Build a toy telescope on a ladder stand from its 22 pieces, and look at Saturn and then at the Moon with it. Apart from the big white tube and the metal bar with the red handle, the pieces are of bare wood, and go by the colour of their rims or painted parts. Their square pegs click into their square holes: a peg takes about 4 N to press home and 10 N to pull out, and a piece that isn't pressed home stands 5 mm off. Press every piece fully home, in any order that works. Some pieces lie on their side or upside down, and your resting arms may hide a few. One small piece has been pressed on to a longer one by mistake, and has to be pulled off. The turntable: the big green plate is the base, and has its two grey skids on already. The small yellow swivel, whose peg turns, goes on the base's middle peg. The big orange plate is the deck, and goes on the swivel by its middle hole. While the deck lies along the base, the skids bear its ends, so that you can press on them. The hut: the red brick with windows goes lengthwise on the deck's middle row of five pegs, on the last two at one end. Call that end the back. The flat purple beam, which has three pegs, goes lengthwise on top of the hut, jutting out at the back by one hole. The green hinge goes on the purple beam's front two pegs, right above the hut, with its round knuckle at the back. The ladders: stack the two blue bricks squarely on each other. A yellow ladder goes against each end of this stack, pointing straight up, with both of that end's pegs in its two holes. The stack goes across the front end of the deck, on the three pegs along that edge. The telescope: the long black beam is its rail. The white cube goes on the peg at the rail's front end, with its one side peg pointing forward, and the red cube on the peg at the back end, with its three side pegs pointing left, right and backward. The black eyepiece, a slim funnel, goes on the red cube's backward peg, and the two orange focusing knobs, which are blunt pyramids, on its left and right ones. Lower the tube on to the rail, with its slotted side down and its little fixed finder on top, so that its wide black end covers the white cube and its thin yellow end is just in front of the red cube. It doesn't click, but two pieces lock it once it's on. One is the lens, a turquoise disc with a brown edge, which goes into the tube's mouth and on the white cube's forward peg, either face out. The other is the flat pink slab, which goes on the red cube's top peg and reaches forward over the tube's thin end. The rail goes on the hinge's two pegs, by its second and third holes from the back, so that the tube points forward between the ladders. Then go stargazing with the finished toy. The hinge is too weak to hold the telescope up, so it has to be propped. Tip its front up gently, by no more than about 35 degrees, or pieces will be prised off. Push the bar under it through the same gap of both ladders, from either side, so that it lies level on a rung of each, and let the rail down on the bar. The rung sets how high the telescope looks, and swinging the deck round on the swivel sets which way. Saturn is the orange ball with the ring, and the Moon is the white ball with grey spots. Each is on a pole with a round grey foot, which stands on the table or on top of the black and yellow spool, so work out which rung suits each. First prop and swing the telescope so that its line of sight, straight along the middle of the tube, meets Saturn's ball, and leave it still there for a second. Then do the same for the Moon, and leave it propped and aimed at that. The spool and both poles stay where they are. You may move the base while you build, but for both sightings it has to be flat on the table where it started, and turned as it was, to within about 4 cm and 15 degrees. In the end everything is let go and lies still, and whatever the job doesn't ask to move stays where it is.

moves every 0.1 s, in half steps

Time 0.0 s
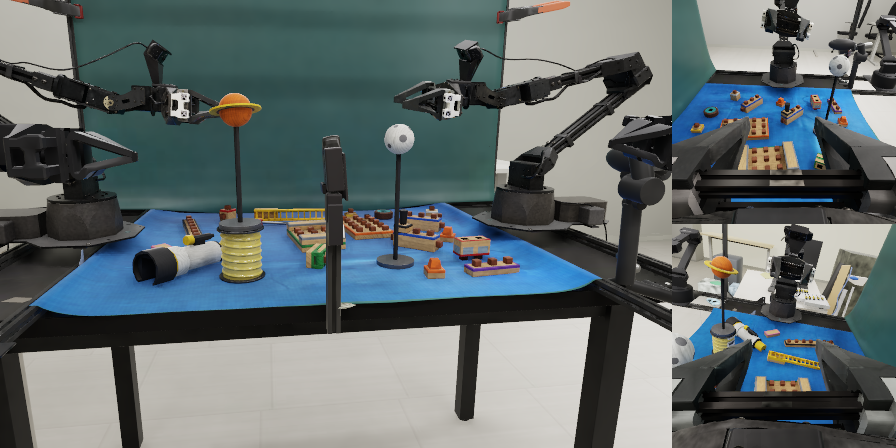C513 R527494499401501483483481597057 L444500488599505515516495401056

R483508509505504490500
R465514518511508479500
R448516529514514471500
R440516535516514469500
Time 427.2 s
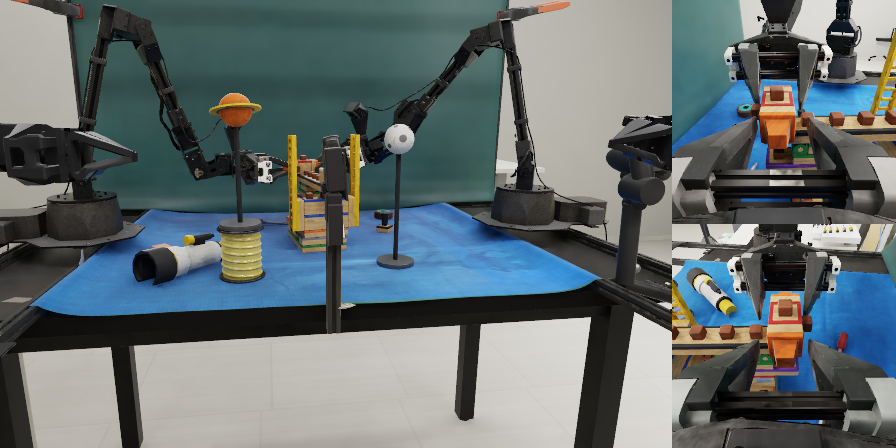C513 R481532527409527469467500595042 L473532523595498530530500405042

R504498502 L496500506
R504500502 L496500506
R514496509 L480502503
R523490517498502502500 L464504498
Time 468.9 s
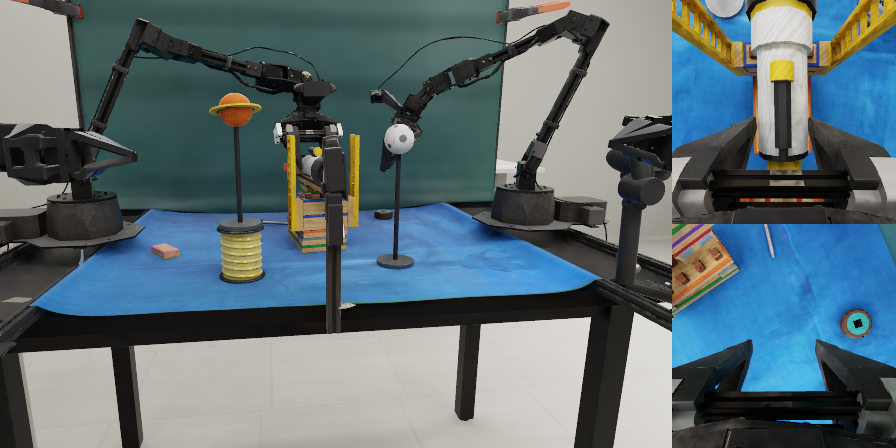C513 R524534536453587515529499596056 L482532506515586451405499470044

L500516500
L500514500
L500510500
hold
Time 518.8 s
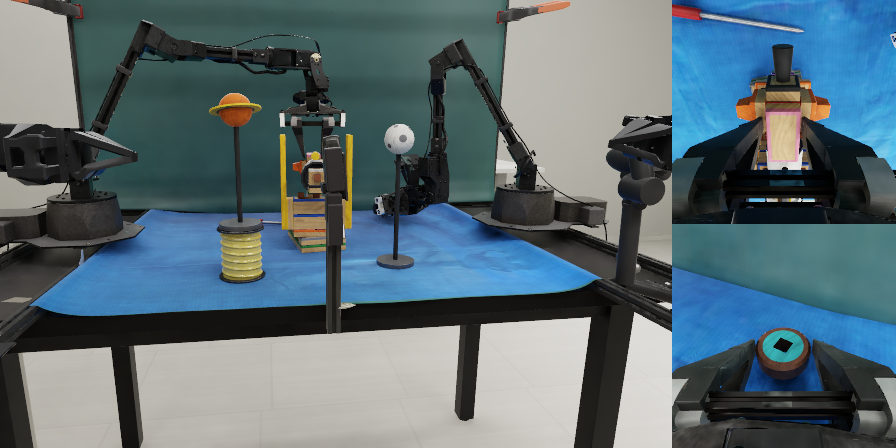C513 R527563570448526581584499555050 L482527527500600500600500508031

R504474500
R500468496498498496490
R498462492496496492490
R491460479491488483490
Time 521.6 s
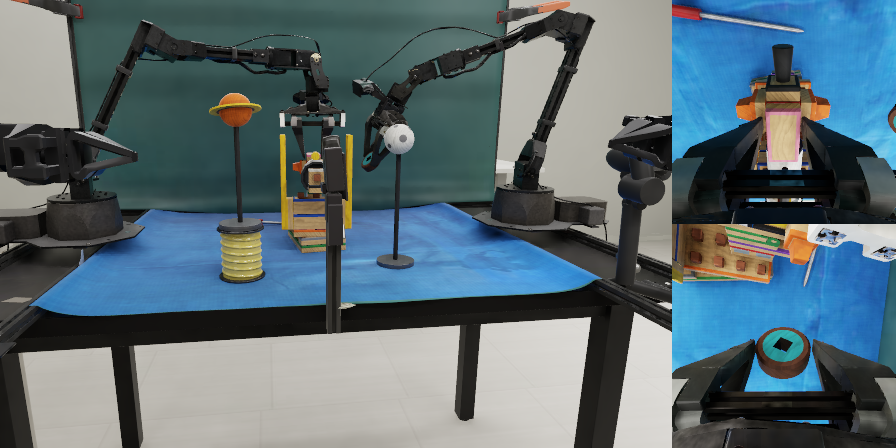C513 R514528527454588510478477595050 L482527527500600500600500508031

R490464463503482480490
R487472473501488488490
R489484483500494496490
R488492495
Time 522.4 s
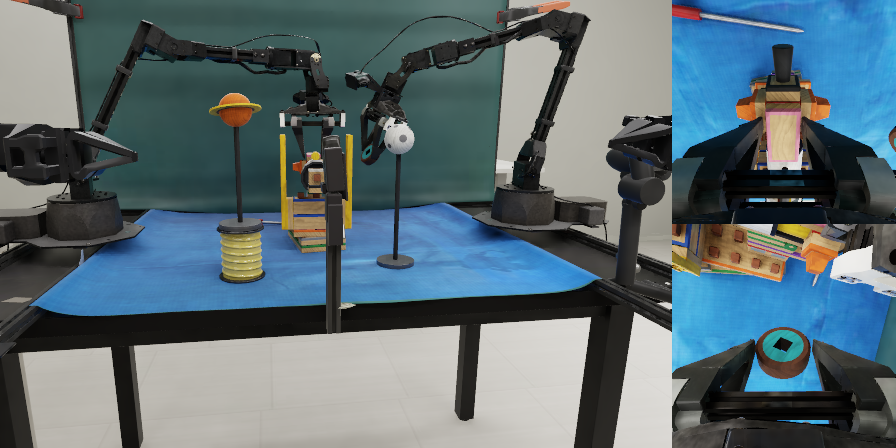C513 R513524523459591508470478593050 L482527527500600500600500508031

R494496496
R496498498
hold
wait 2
R499488484498494494490
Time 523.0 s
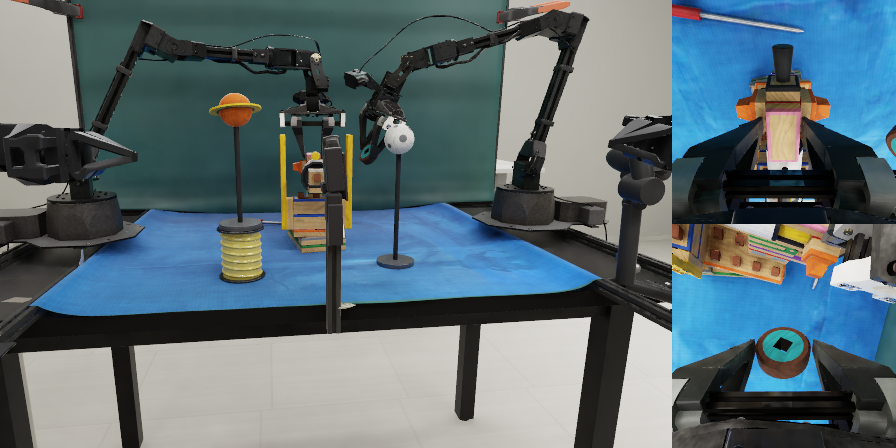C513 R512523523460591508470478593050 L482527527500600500600500508031

R500480468497486486490
R501474454495480484490
R501474450495480484490
R503476452495480486490
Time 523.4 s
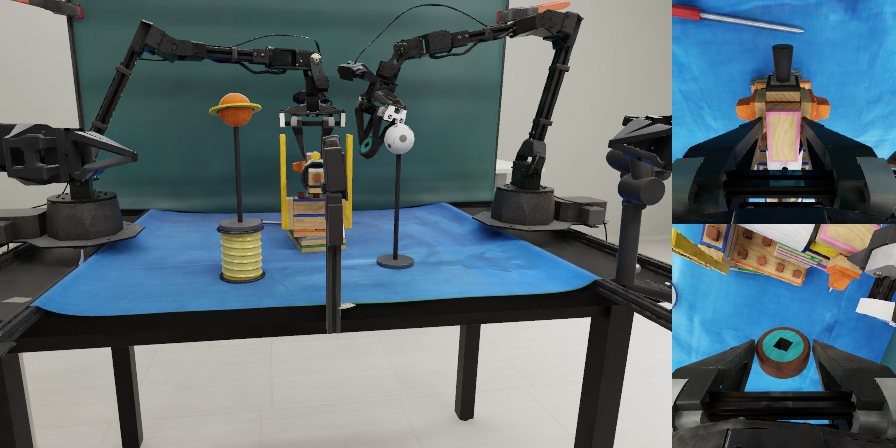C513 R512519516468595502458484589050 L482527527500600500600500508031

R503478454495480486490
R500478456493482488490
R502478458493482488490
R502478456495480488490
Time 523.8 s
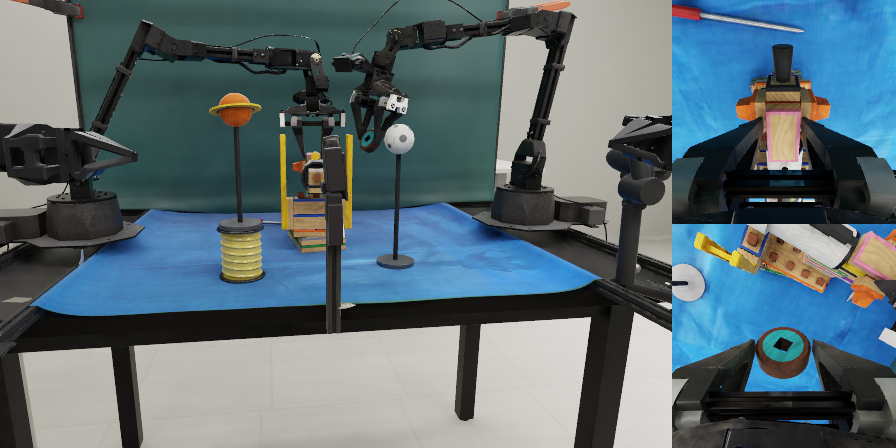C513 R512515508475597495447491585050 L482527527500600500600500508031

R503478454495480490490
R505476446493476488490
R505472440491470485490
R504468432493464484490
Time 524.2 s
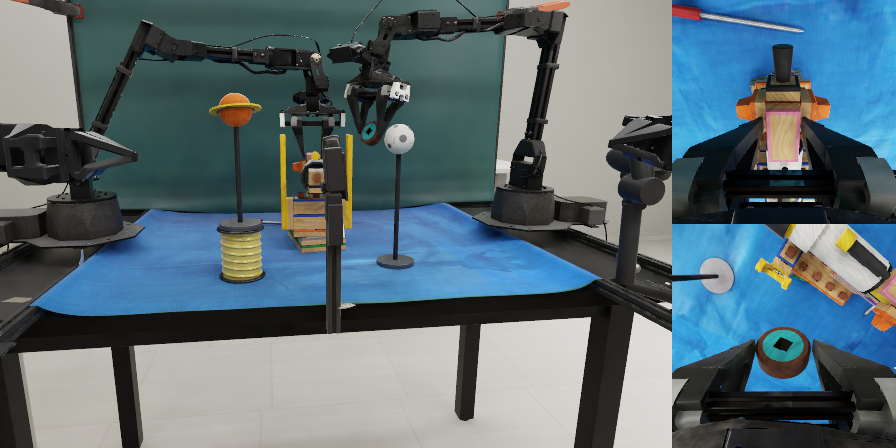C513 R512511498485598488434499575050 L482527527500600500600500508031

R502466424493462484490
R500470424493458486490
R496474426495458488490
R489482437496464492490
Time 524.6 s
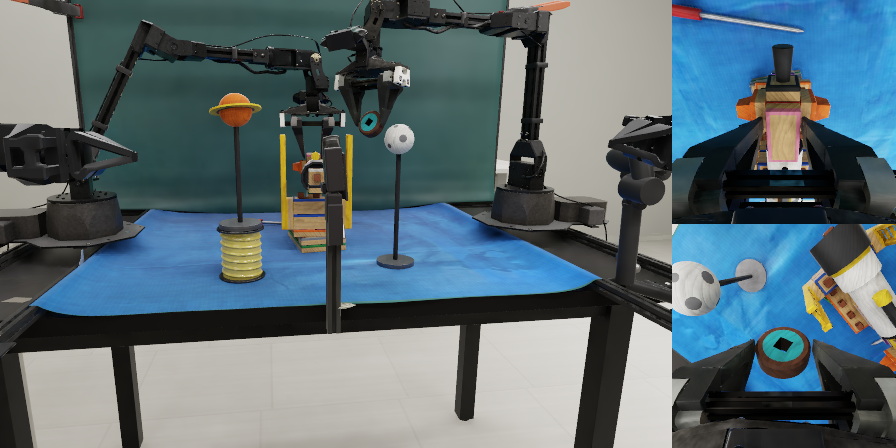C513 R511507485496599483418507557050 L482527527500600500600500508031

R483490445498468496490
R480498457500474498490
R478504465502478500490
R474508468502480502490
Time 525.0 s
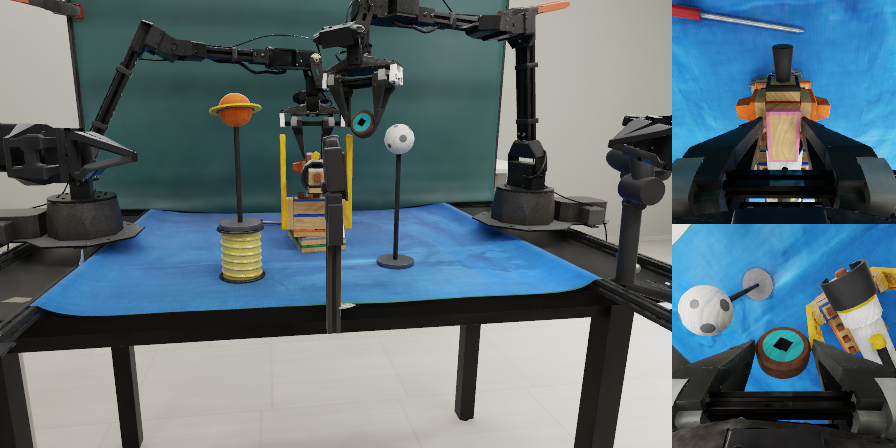C513 R506507478500599484411507544050 L482527527500600500600500508031

R472512470504480504490
R466516470506478504490
R464520470508478506490
R462530466512474505490
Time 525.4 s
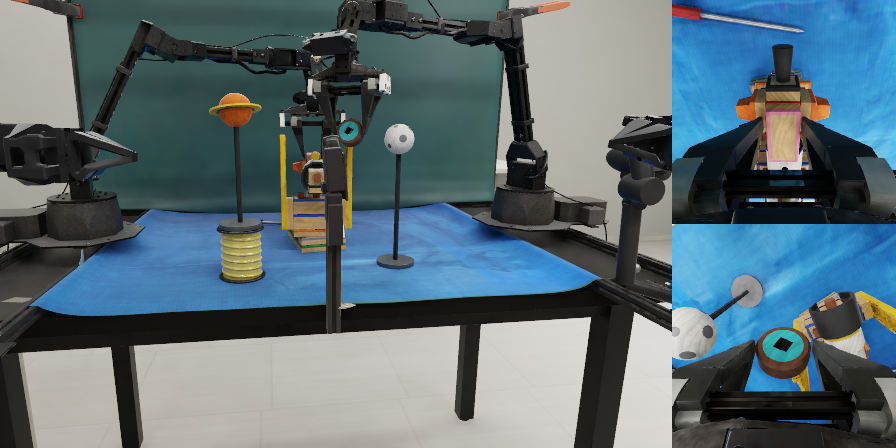C513 R500512472500599488406504533050 L482527527500600500600500508031

R460536464516472505490
R466534468516474503490
R473528474516476503490
R479524481516478503490
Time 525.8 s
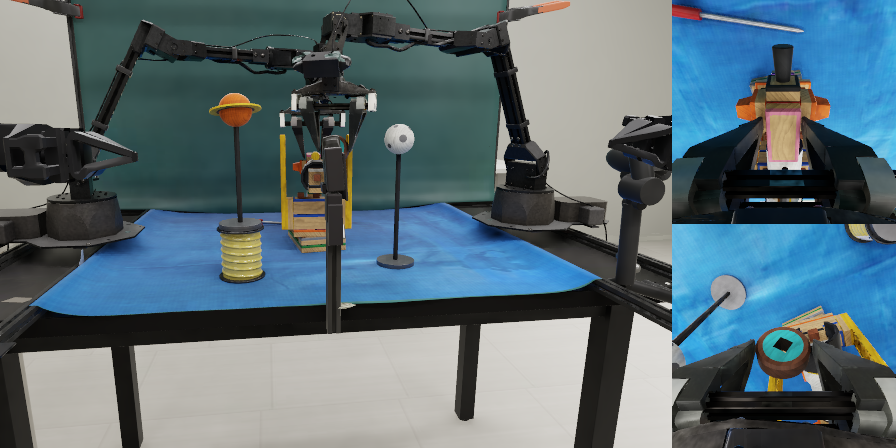C513 R493519466500600498402500518050 L482527527500600500600500508031

R481524485516480501490
R483526487518480501490
R485526489520480501490
R484526491520480501490
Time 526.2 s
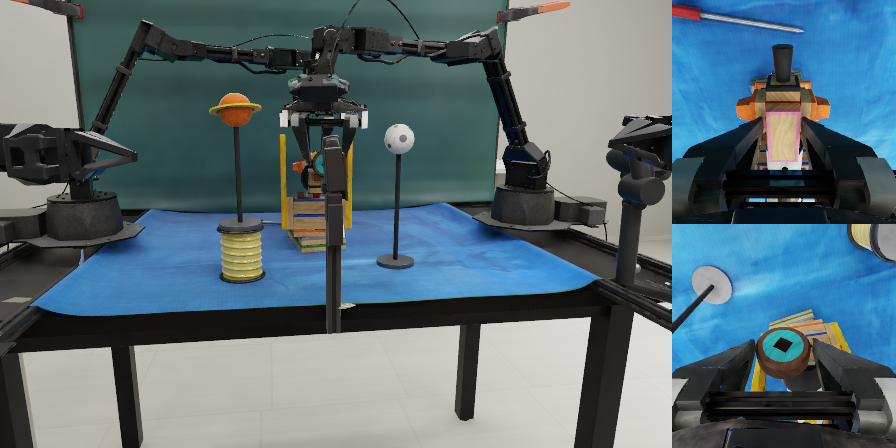C513 R490526464499600510400499506050 L482527527500600500600500508031

R488522495520482499490
R490518497518486499490
R494504500510490501490
R496498506508492502490
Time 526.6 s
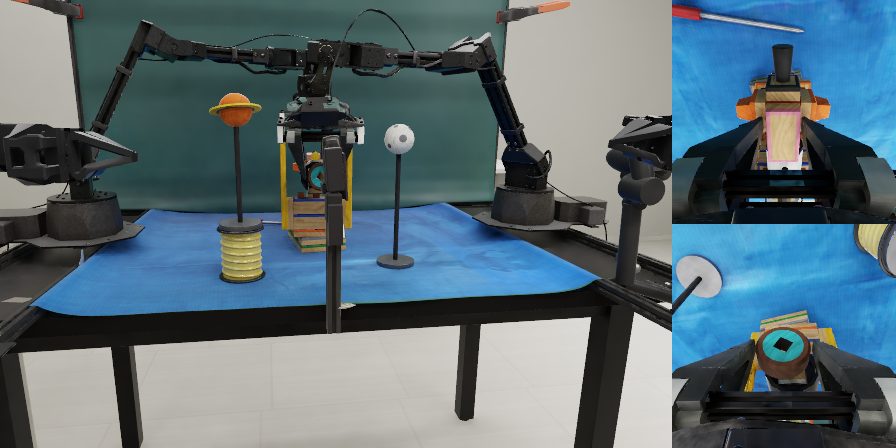C513 R488531463499598519400500498050 L482527527500600500600500508031

R495498512506492500490
R495498516506492500490
R497498516506492500490
R495498516508494500490
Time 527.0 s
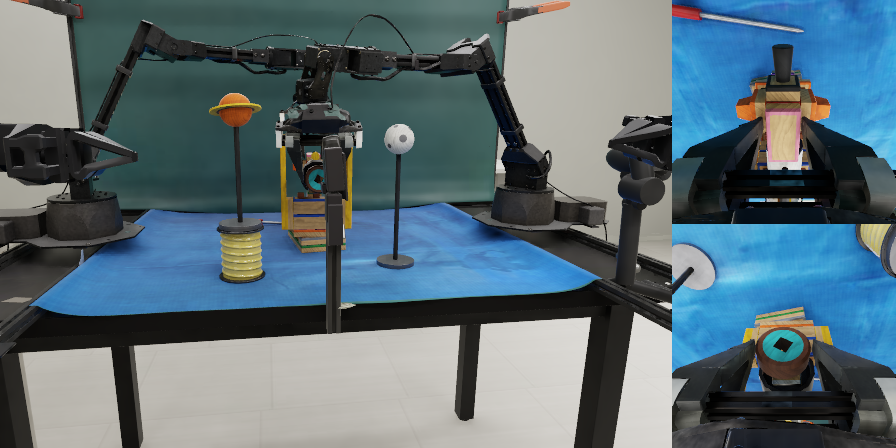C513 R487533464498597523400500494050 L482527527500600500600500508031

R497502516508492500490
R497498512506496500490
R502492508
R504490506
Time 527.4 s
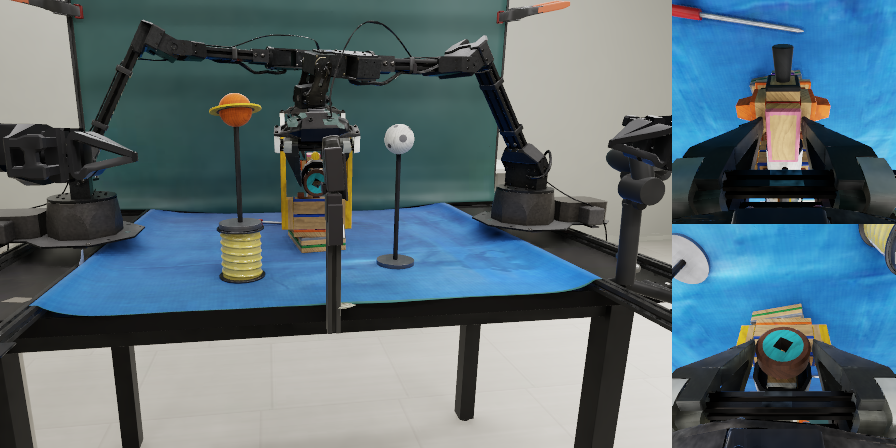C513 R486534465498597526400500492050 L482527527500600500600500508031

R504488504
R504486504
R504488504
R504488504
R502486502
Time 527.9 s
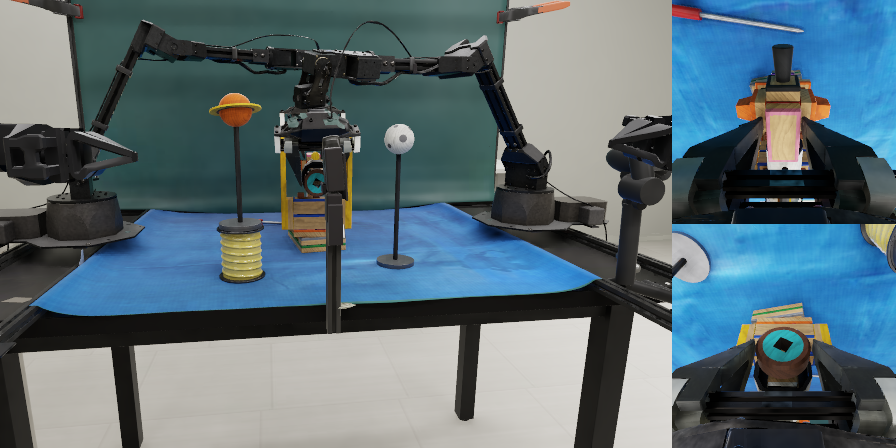C513 R486534466499596526400501492050 L482527527500600500600500508031

R502488502
R502488502
R500492502
R502494502
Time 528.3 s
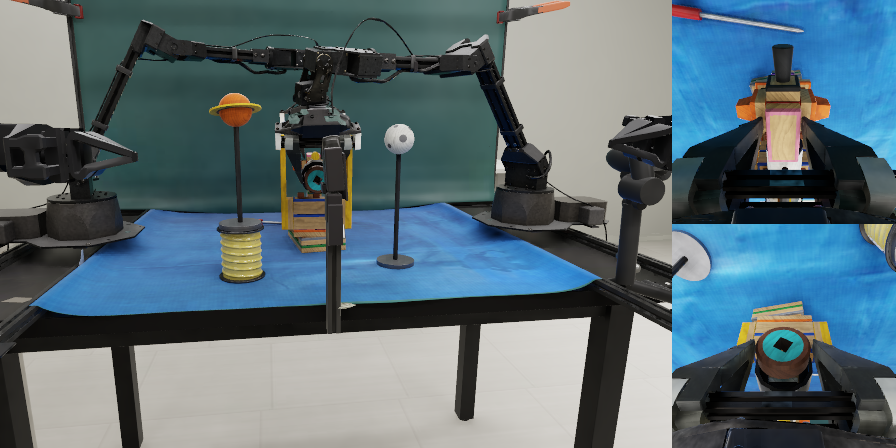C513 R486533466498596526400500492050 L482527527500600500600500508031

hold
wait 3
R498500504
R497498510500498502490
R497500514
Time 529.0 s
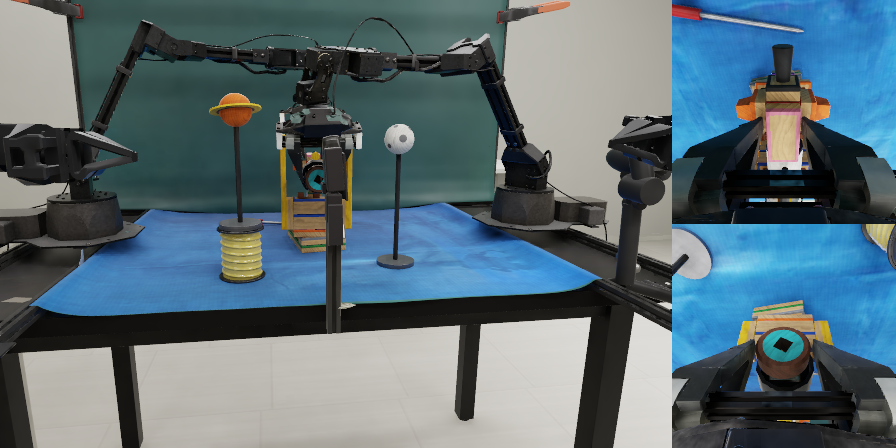C513 R486533466497596526400500491050 L482527527500600500600500508031

R497500512
R495500512
R495502512
R495500514
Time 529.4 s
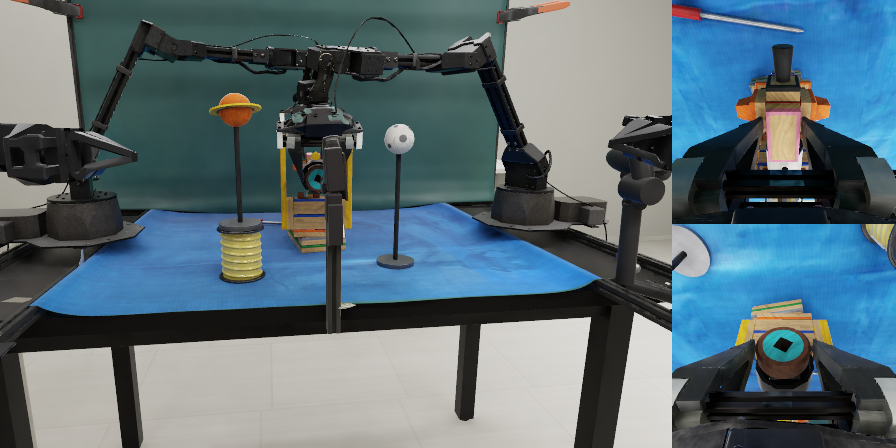C513 R486533467497596526401500490050 L482527527500600500600500508031

R495500512
R497500510
R498500508
R498502508
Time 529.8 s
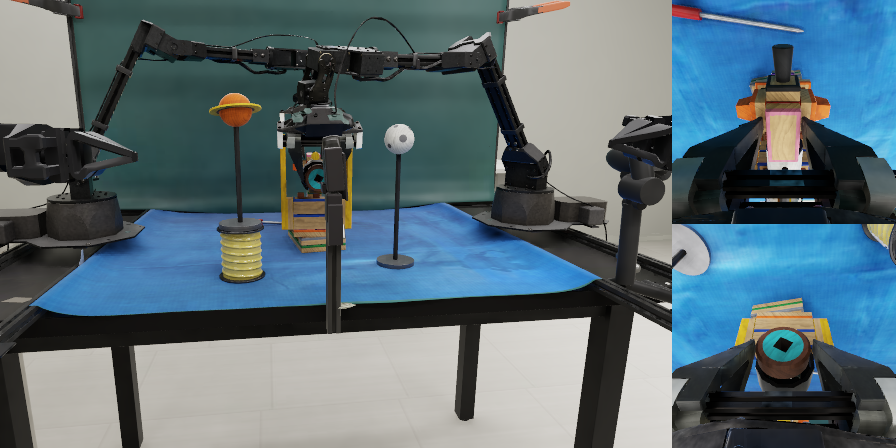C513 R486533467497596526401499490050 L482527527500600500600500508031

R498500508
R496500506
R498500506
R498500504
hold
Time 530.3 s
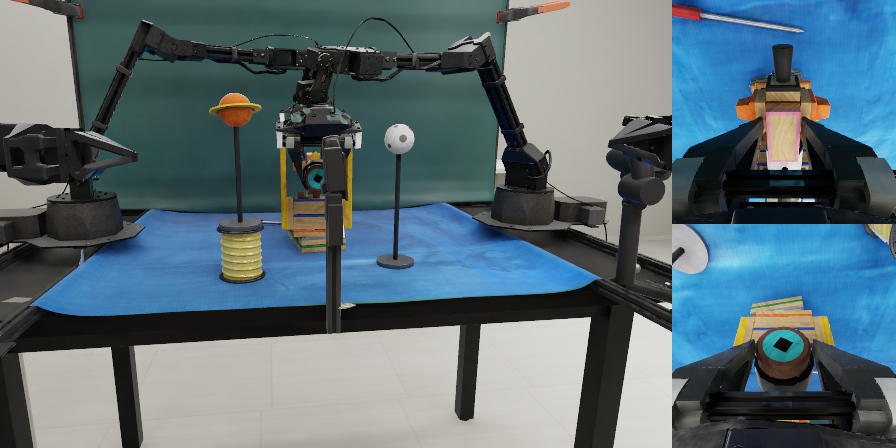C513 R486533468497596526400499491050 L482527527500600500600500508031

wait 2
R498500504
R497500510
R498500508
R498500508
R498500508
R499502510
R499500510
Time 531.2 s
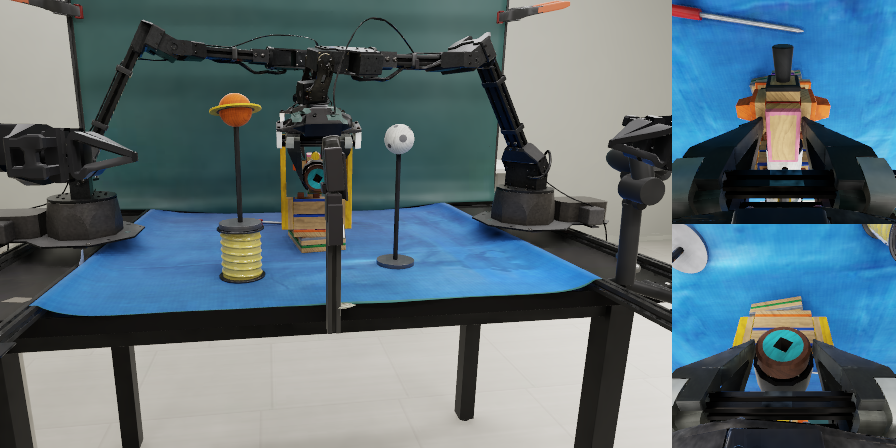C513 R486533468497597526401499490050 L482527527500600500600500508031

R499500510
R498500508
R500502508
R498500506
R498502506
R498500506
R498500506
R500502504
R500500504
R498500504
R500500504
R498500504
R498500504
R498500504
R498500504
R498500498
R501500490
R501502488
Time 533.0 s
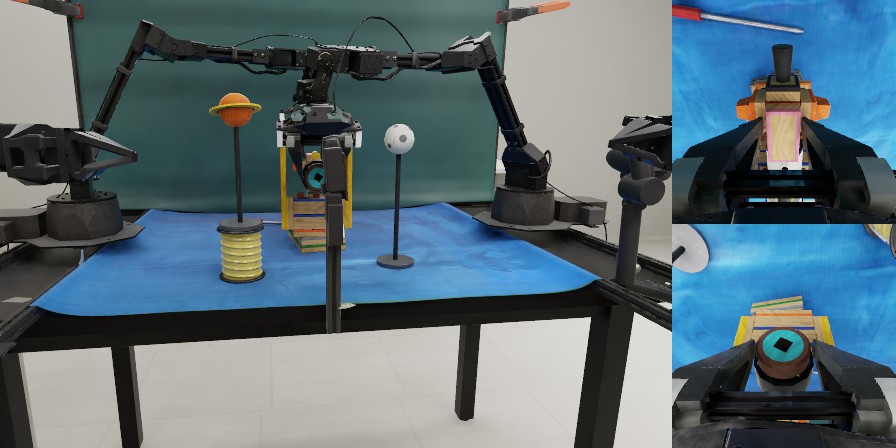C513 R486532469497597526400500490050 L482527527500600500600500508031

R499502482
R501504478
R501508478
R503510478
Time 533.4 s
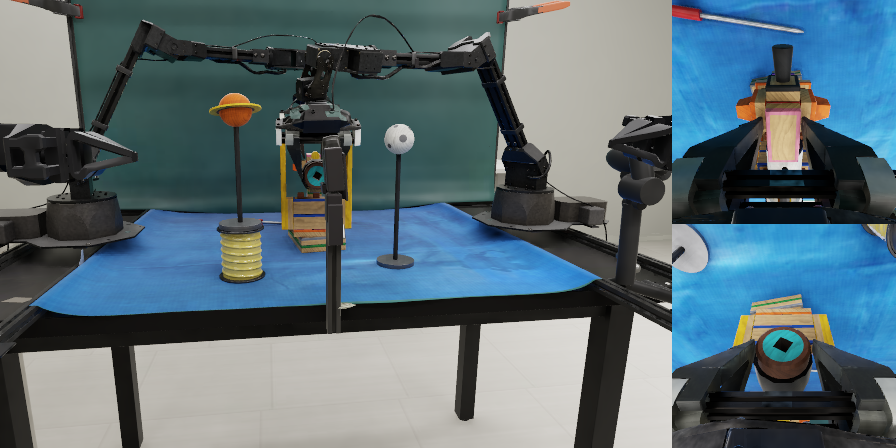C513 R486531468497597526400499491050 L482527527500600500600500508031

R503510478
R503510478
R503510478
R503510478
R503508480
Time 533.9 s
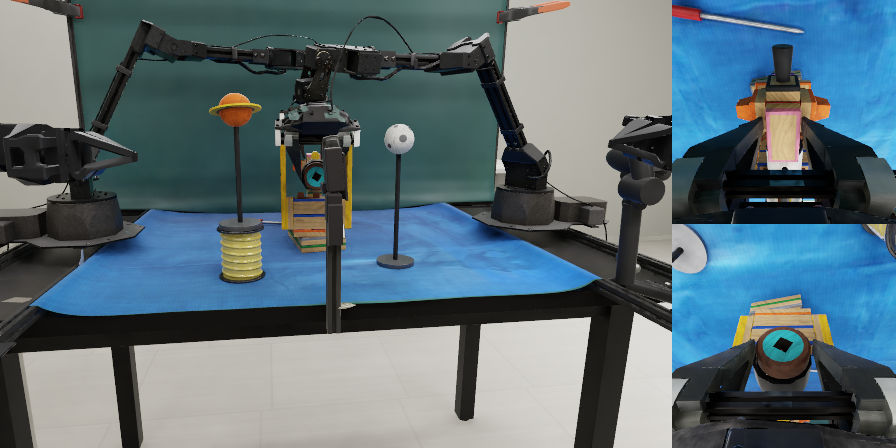C513 R485532468497596526400499492050 L482527527500600500600500508031

R505506482
R505502482
R503500484
R505502486
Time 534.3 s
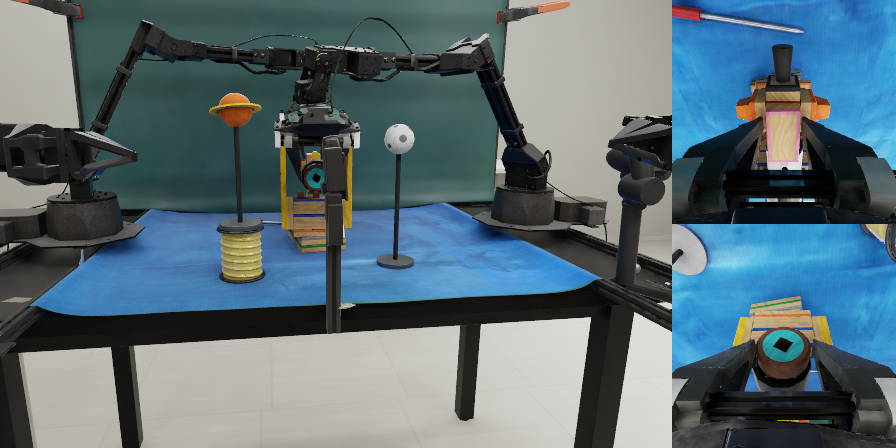C513 R486533468497596527400499491050 L482527527500600500600500508031

R504502492
R502500494
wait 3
R500500504
R502500506
R502500508
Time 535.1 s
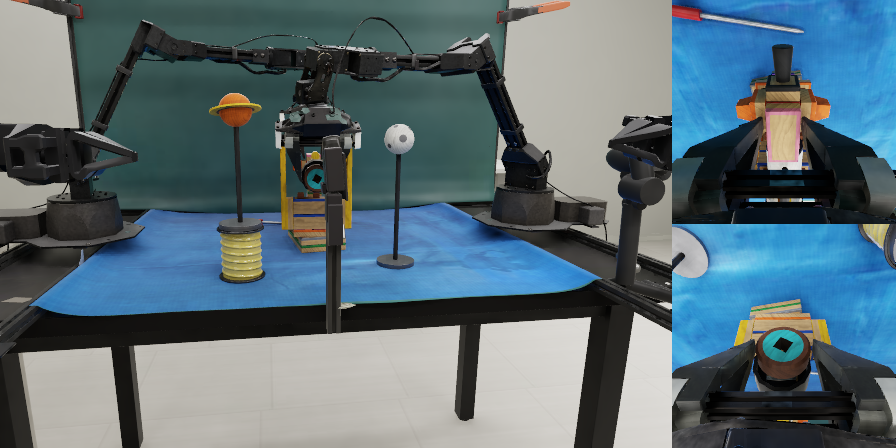C513 R486533467497596526400499491050 L482527527500600500600500508031

R501498512
R501498514
R499496516
R499494514
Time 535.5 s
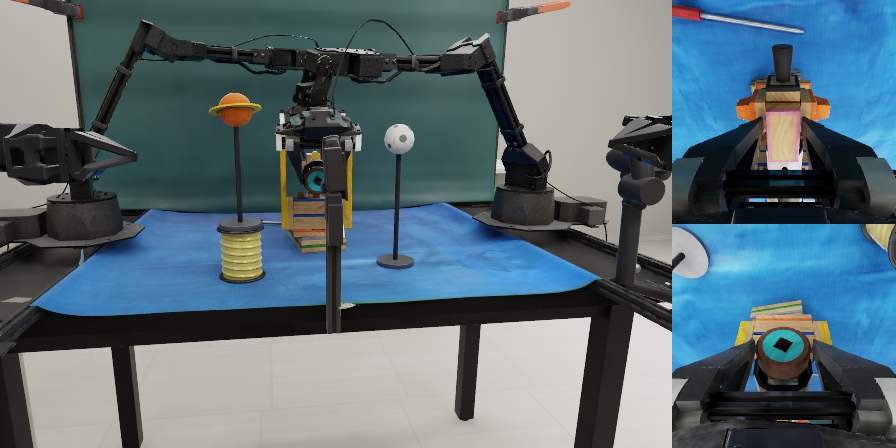C513 R486534467497596526400500490050 L482527527500600500600500508031

R499492514
R499490514
R499490514
R499490514
R499490512
R497490510
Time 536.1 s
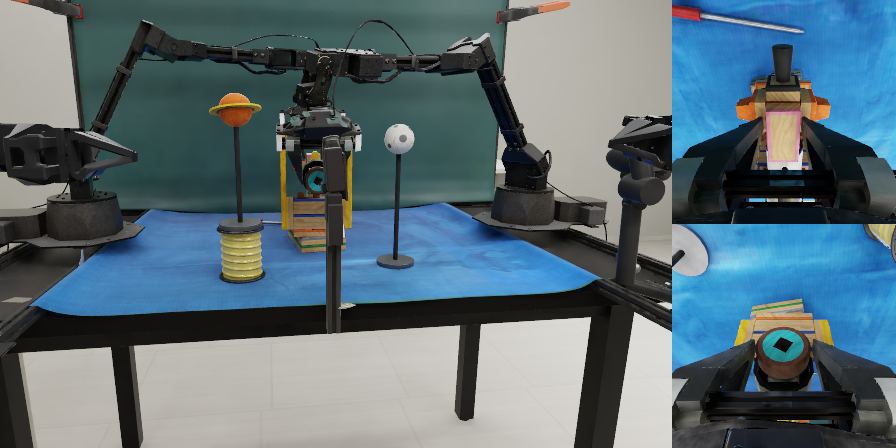C513 R486534468497596526400500490050 L482527527500600500600500508031

R500492506
R500496502
hold
hold
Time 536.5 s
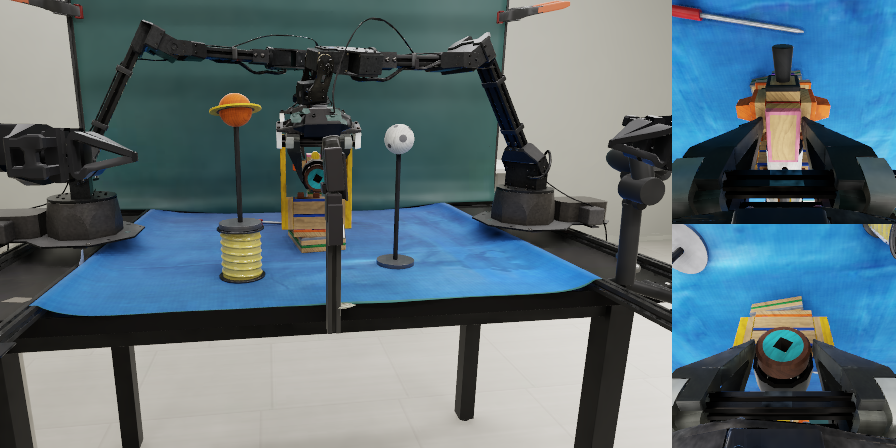C513 R486533468497596526400499491050 L482527527500600500600500508031

hold
R500500504
R499498510
R499498510
R498498508
R498498508
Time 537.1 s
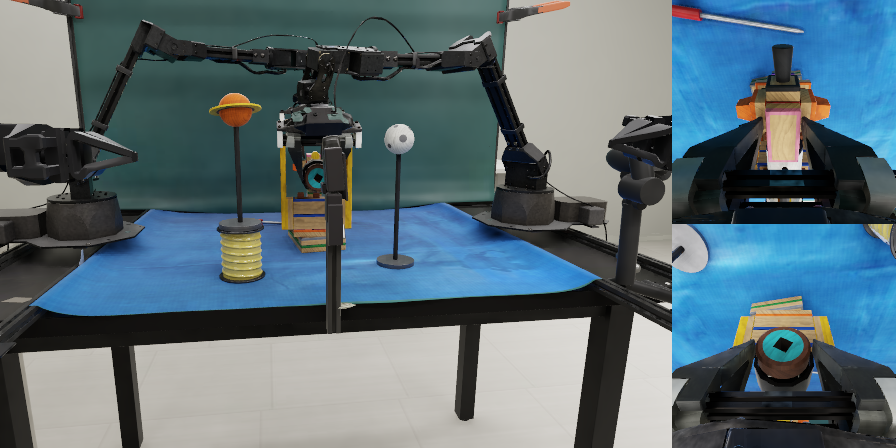C513 R486533469497597526401499490050 L482527527500600500600500508031

R498502508
R498500508
R498500508
R498502508
R498500506
R498502506
R498500506
R498498506
R498502506
R498498506
R498498506
R498502506
R498498506
R498502506
R498500500
R498498492
R501500486
R499502484
R501504478
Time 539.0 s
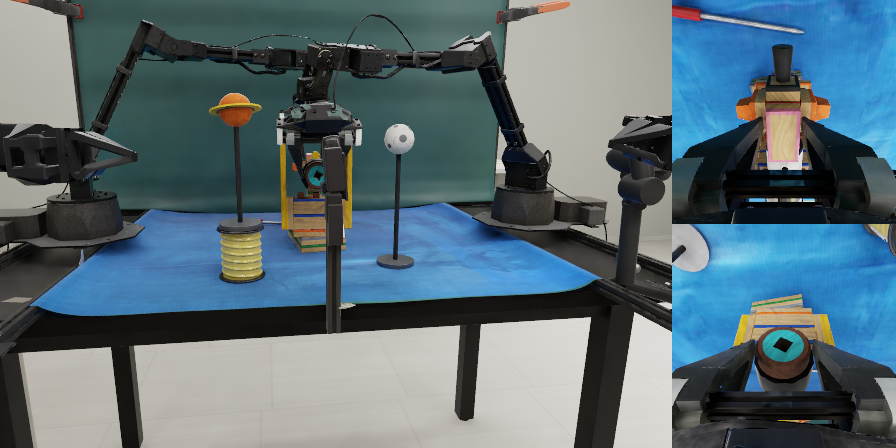C513 R486531469497597526400499491050 L482527527500600500600500508031

R501508480
R503510478
R503512478
R503514478
R503512478
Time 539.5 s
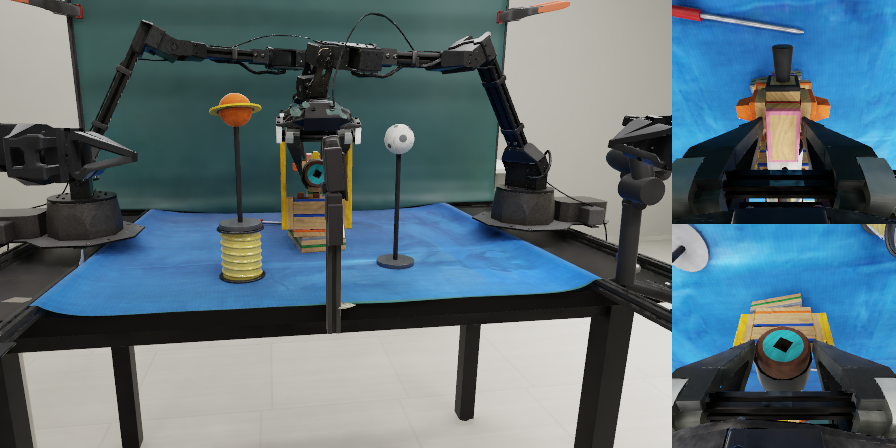C513 R486531469497597526400499491050 L482527527500600500600500508031

R503512478
R505512480
R505506482
R505502484
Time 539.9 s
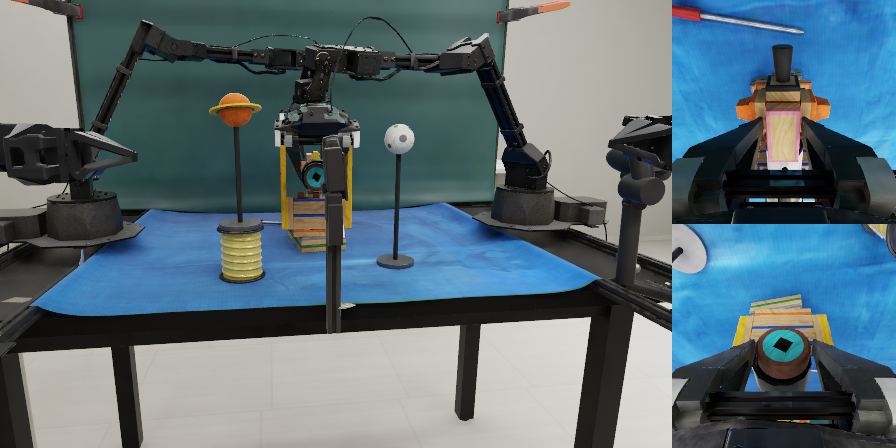C513 R485532468497596527400499492050 L482527527500600500600500508031

R503500486
R505502488
R502500494
hold
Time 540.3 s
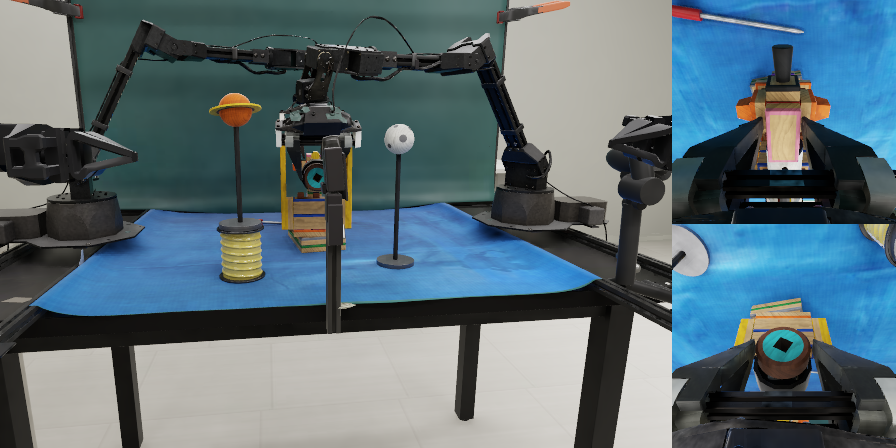C513 R486532467497596526400499491050 L482527527500600500600500508031

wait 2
R500500504
R500500506
R500502508
R499498512
R499500514
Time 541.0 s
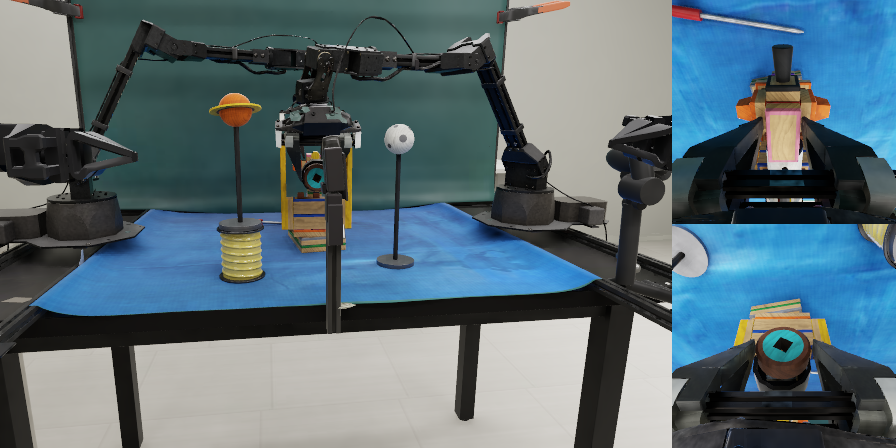C513 R486532467497596526400499491050 L482527527500600500600500508031

R501498514
R501498514
R501496516
R499494514
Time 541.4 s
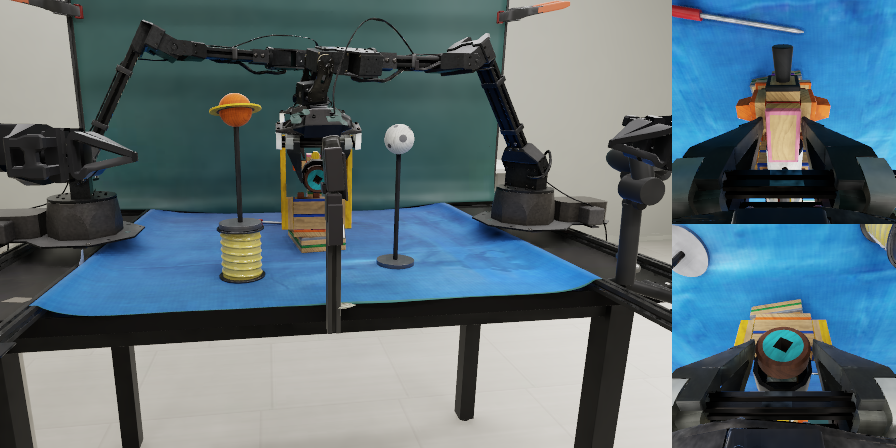C513 R486533467497596526400500490050 L482527527500600500600500508031

R499494514
R499494512
R501494512
R499492510
